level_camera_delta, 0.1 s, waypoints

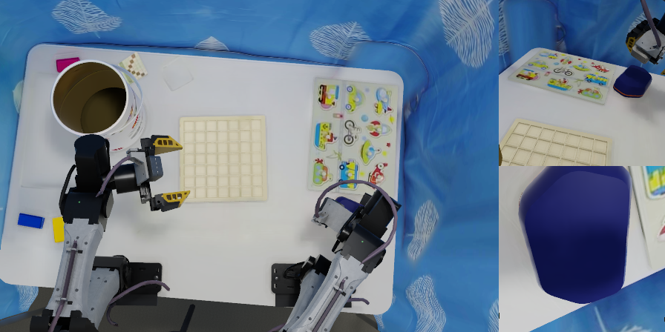R 248 1267 39, 19 97 17, 45 -24 86, 92. L -143 1139 150, 96 20 18, 20 -11 -97, 91. Camera 1364, 0 99 14, 100 0 0

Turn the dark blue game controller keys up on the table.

R510503492497495493501 L501480503511502499501
